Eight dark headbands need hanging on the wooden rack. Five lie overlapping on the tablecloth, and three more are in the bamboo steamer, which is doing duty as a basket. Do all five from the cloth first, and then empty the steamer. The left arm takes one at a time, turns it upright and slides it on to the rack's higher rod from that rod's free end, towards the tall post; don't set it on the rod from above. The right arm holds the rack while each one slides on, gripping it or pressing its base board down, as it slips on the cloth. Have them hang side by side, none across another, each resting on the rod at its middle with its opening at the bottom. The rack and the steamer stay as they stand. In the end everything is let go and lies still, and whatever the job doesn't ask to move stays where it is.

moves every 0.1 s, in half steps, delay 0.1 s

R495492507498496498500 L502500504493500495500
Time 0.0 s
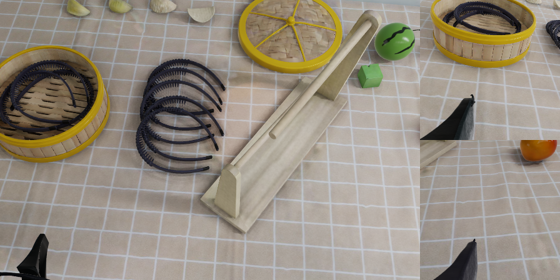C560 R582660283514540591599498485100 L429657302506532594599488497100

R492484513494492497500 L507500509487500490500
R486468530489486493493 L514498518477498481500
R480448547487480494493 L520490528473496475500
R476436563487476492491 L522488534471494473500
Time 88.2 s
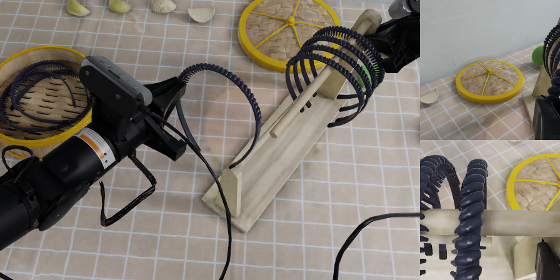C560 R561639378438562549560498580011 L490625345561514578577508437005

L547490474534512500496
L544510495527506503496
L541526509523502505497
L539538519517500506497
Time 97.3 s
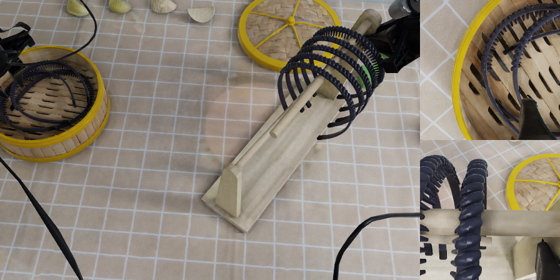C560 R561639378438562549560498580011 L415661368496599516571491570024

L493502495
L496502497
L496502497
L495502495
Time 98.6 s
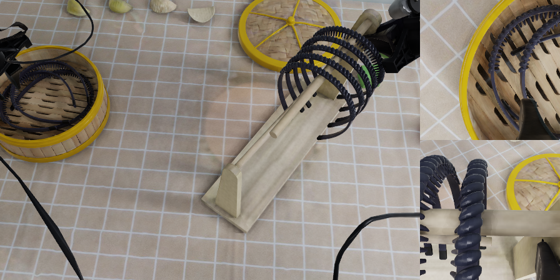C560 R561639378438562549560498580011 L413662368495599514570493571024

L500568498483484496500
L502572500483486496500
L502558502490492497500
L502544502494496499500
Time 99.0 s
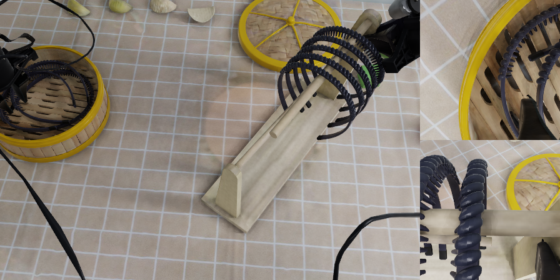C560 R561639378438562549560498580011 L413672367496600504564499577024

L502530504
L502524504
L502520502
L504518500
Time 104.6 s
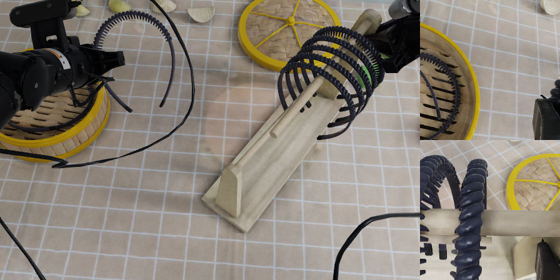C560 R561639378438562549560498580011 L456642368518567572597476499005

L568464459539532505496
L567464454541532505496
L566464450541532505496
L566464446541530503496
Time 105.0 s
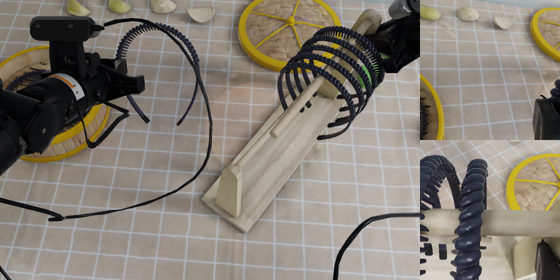C560 R561639378438562549560498580011 L467636361530552580595480478005

L546474462531522502496
L545476460530522500496
L552476451532524500496
L547480456526520501496
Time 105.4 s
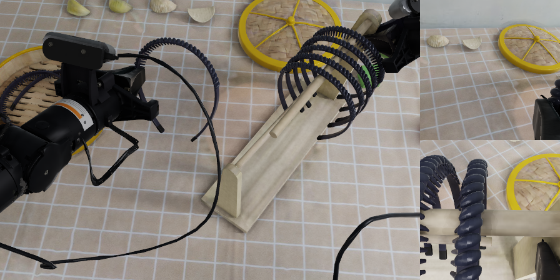C560 R561639378438562549560498580011 L475631354540538583591486462005

L551478455528520497496
L557478453527520493496
L551482457523518493496
L560484460525518493496
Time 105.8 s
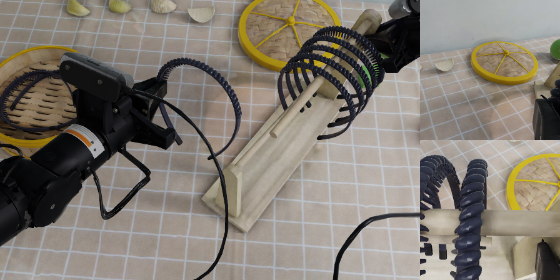C560 R561639378438562549560498580011 L483627346551525582586492450005

L570488461525518493496
L553494473519512494496
L547508488514508498496
L546518496512504499496
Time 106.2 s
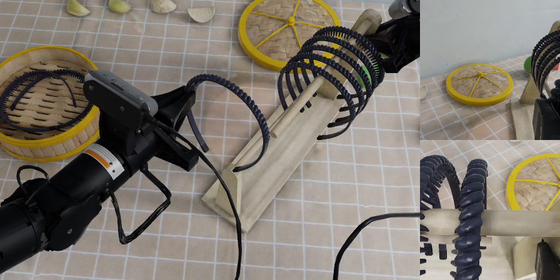C560 R561639378438562549560498580011 L492624341559514580581496441005

L547530508512504503496
L545538519515502504496
L541542525513500506496
L541542525513500506496
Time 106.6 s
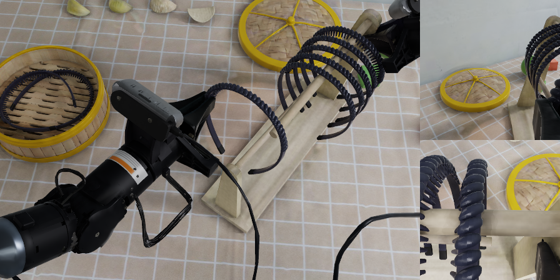C560 R561639378438562549560498580011 L499630343560510580580502440005

L541540525511500505496
L543538525510500503496
L549534522506500501496
L555530519
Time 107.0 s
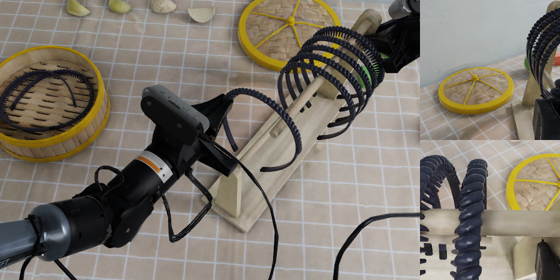C560 R561639378438562549560498580011 L506637347559509580580508440005

L557524523
L556520527
L539512521
L531510520
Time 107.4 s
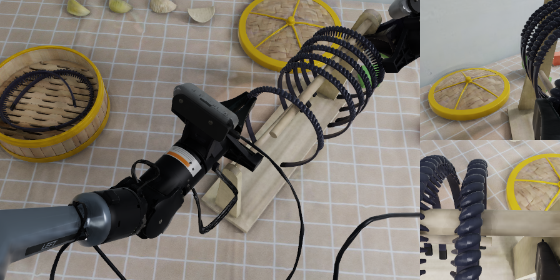C560 R561639378438562549560498580011 L514641351559508580580509440005

L527508521
L527510521
L523512519
L518512516498498498496
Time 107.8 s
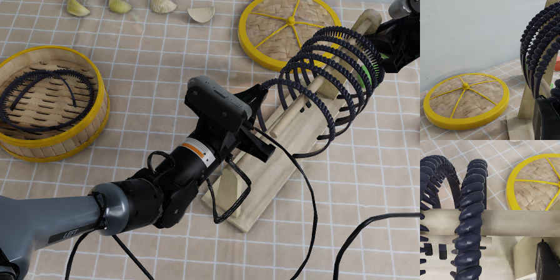C560 R561639378438562549560498580011 L518641355559507580580509440005

L513512510
L511510511
L513510510
L516512512
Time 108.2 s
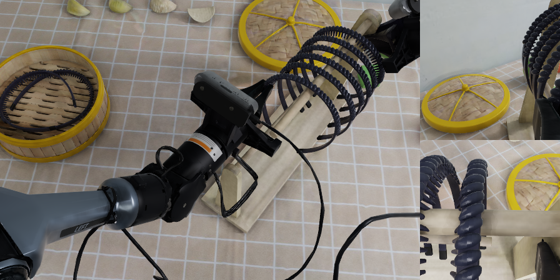C560 R561639378438562549560498580011 L520641357559507581580508441005

L514512512
L509512507
L504510503
L502508502
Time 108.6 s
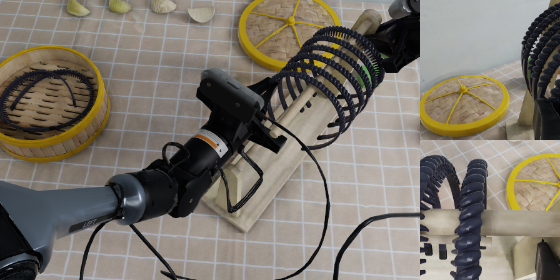C560 R561639378438562549560498580011 L522642359559507580580508441005

L502508502
L504508500
L504508500
L502508500
L500508500
L500508500
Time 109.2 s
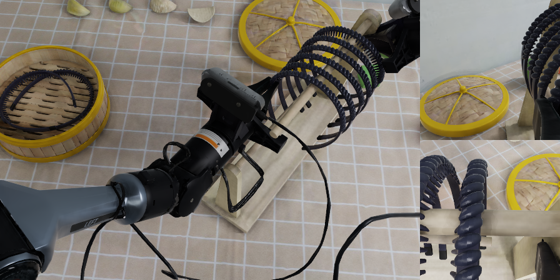C560 R561639378438562549560498580011 L522642359559507580580508441005

L500506500
L500506500
L500506500
L500506500
L500506500
L500506500
L500506500
L500504498
L500504498
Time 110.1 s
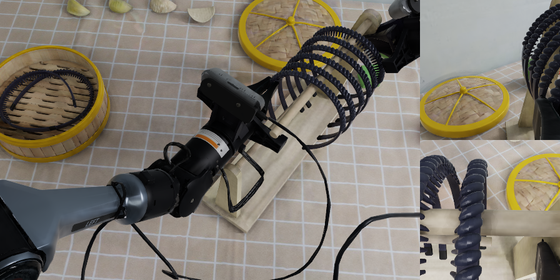C560 R561639378438562549560498580011 L522642359559507581580508441005

L500504500
hold
L500504500
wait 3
L500502500500502500520
L500502498500502500520
L500500498500502500513
L500486498
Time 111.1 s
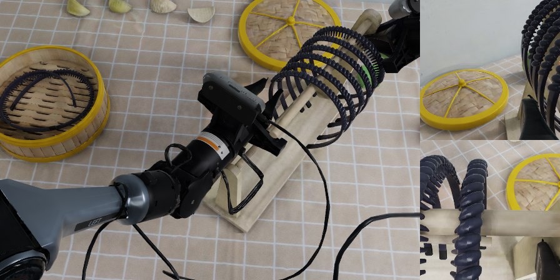C560 R561639378438562549560498580011 L522645359559510580580508440023

L500480500505500495500
L500482500505500495500
L491482489500504502500
L483486476495510507500
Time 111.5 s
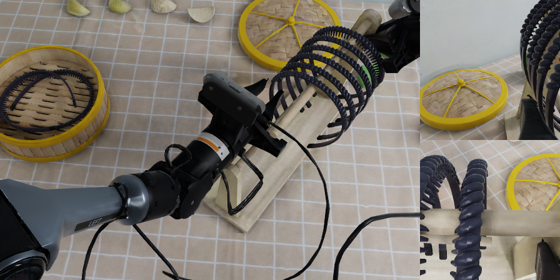C560 R561639378438562549560498580011 L522645359559509580580508440023

L468494470490512513500
L456502467486512516500
L437506478479504511500
L422508487472496505500
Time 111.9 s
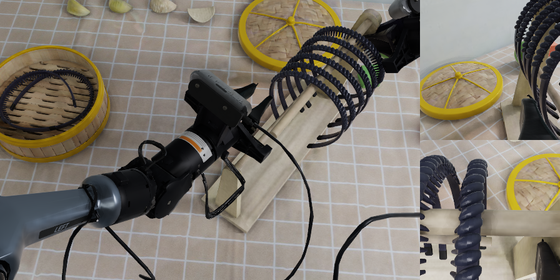C560 R561639378438562549560498580011 L516643354563517576575509435023

L439508495476492503500
L440508503471486497500
L434510508467482496500
L429512513461476491500
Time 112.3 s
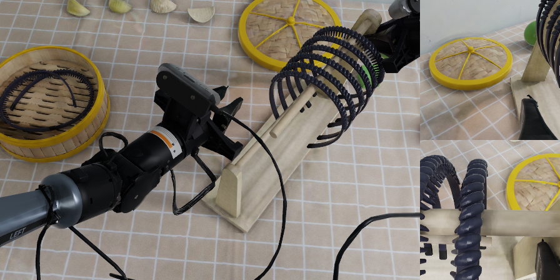C560 R561639378438562549560498580011 L505643354559528576579501438023

L426512519461474491500
L430514521463472490500
L434508522464472488500
L437502526466470488500
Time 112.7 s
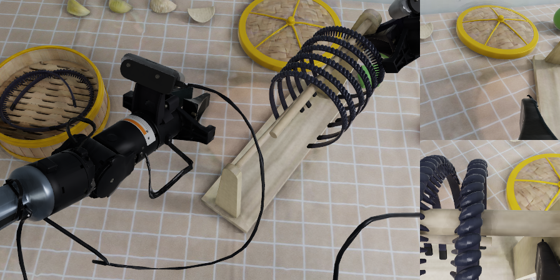C560 R561639378438562549560498580011 L493646356549542576587486452023

L437502528466468486500
L437502530466468488500
L437504528466468486500
L437504530466466486500
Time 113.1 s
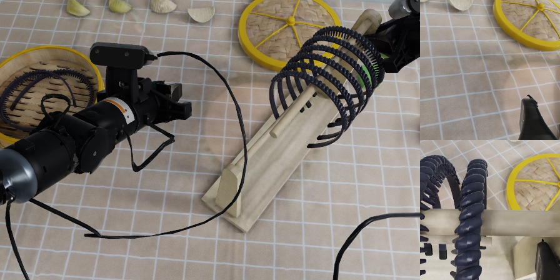C560 R561639378438562549560498580011 L482648361538554575592474472023

L439508530466466486500
L437512530464466488500
L437516530465468490500
L435518530465468490500
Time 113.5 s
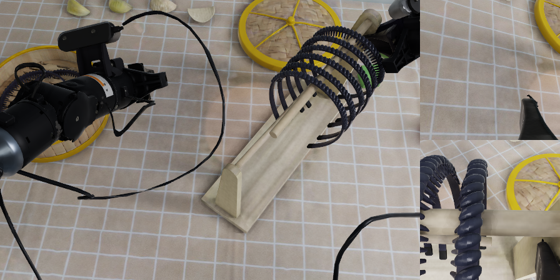C560 R561639378438562549560498580011 L471648366528565571593464496023

L435518530466468488500
L435520528466466488500
L437520528466466488500
L437520526466466488500
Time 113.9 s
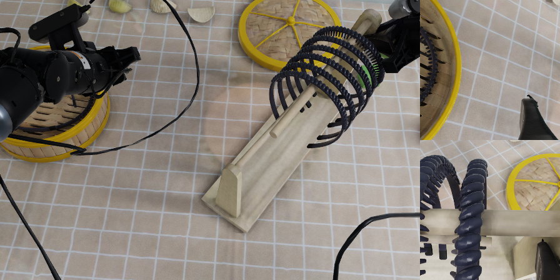C560 R561639378438562549560498580011 L461651370519575564591462517023

L435520526466466488500
L435520526466466488500
L434520524467466490500
L434520524467466490500
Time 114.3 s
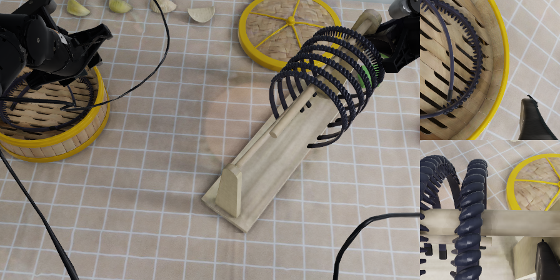C560 R561639378438562549560498580011 L449653375511584553583463542023

L436520522467466490500
L455516514477478493500
L461514509479480494500
L465514508481482494500
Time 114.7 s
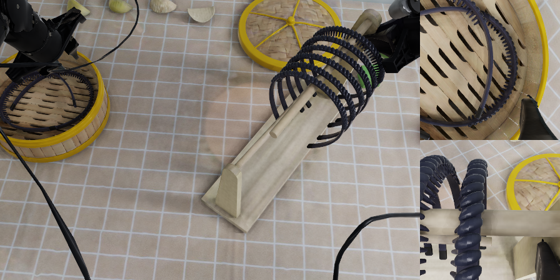C560 R561639378438562549560498580011 L437656380506592539570468563023

L465512510481482494500
L476510505487488496500
L482508502490490497500
L484506502490492497500
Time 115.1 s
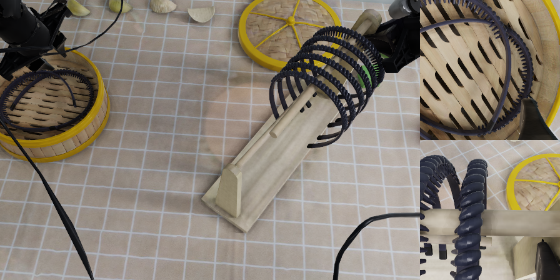C560 R561639378438562549560498580011 L432658381505594533564472572023

L484506504490492497500
L484508502490492497500
L488506501492494497500
L488506501494494499500
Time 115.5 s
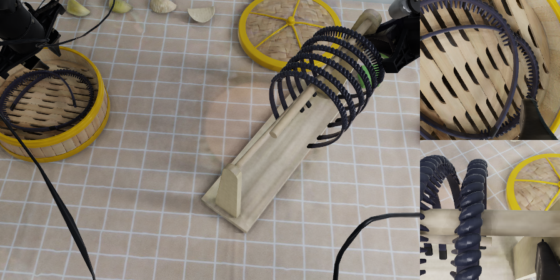C560 R561639378438562549560498580011 L429659382504596529560475576023

L488506501494494499500
L488506501494494499500
L492504501494496499500
L496502499
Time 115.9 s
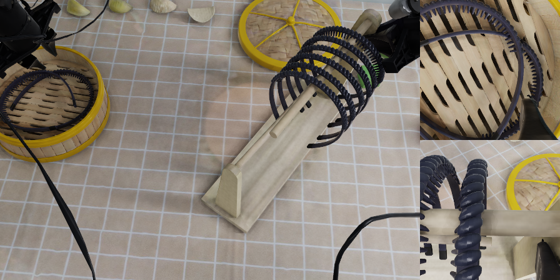C560 R561639378438562549560498580011 L427660383504596527557476579023

hold
hold
hold
hold
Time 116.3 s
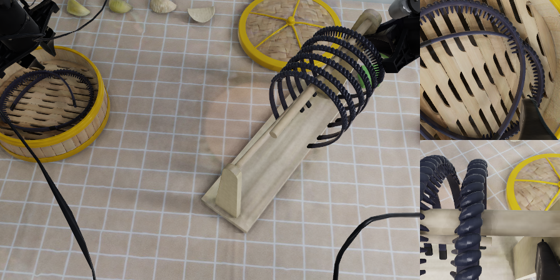C560 R561639378438562549560498580011 L427660383504597526556477580023

hold
hold
hold
hold
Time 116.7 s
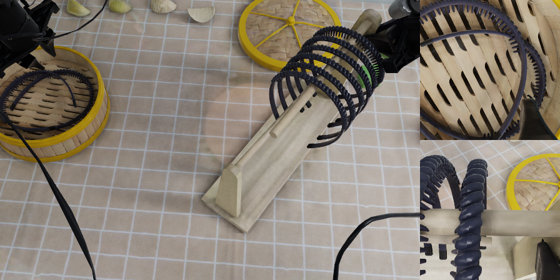C560 R561639378438562549560498580011 L427660382504597525556477580023

hold
L503528508496502502500
L508556515491504507500
L508574517489506507500
L510576517489506507500
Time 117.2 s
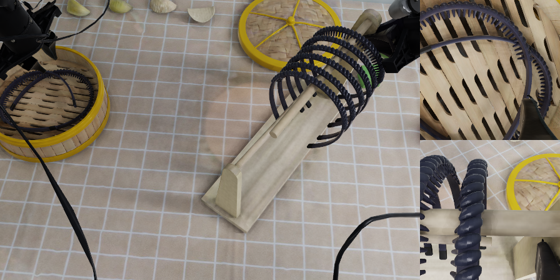C560 R561639378438562549560498580011 L426665384502598522557481580023

L512560513493504505500
L509542511
L507528511
L505520511
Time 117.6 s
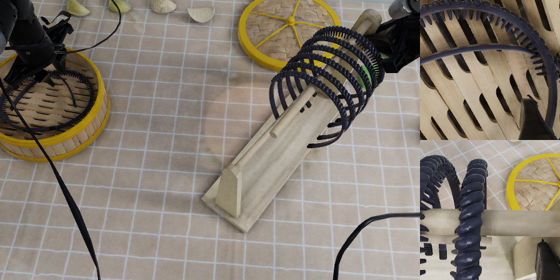C560 R561639378438562549560498580011 L427675385500599516559487580023

L507516507
L507516505
L508514501
L508512501
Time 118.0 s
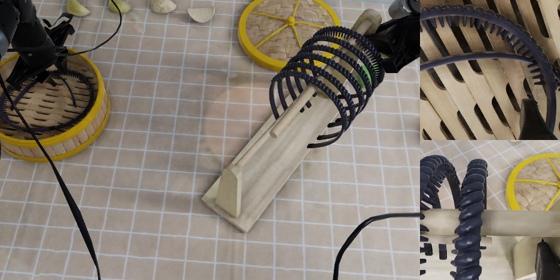C560 R561639378438562549560498580011 L427677386500598518559486580023

L508510501
L506508501
L506506501498502500477
L506504501500502500477
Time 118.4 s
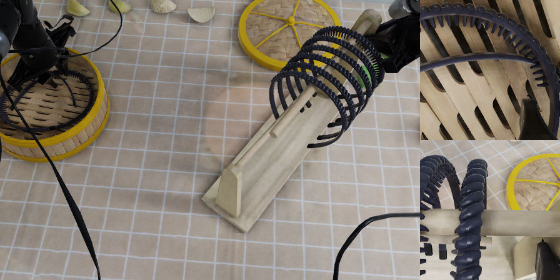C560 R561639378438562549560498580011 L427678386500598517559486580023

L506502501500502500491
L504502500
L504502500
L504502500
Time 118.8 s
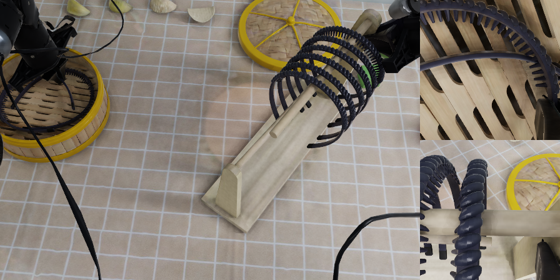C560 R561639378438562549560498580011 L427678387500599517559486580003

L504486500
L504470498502500500499
L502452498504500500499
L500438496
L498420496510498499499
L497412494514498498499
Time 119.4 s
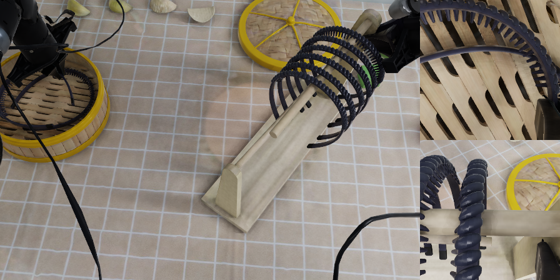C560 R561639378438562549560498580011 L428673386500598518560485579003

L497422494514498498499
L495438493512498499499
L495466495506498499499
L496482497
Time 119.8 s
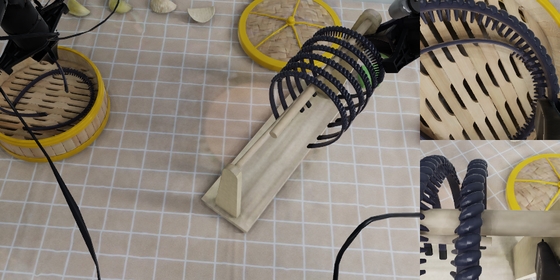C560 R561639378438562549560498580011 L428662386500597525560480578003

L496490499
L496490499
L496490499
L496492499
L498494498
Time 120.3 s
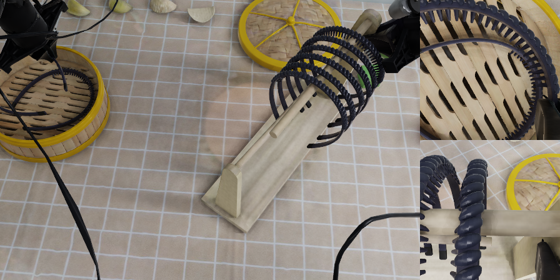C560 R561639378438562549560498580011 L428661386500597526560479578003

hold
hold
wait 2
L527498503506510499499
L553494506512520501499
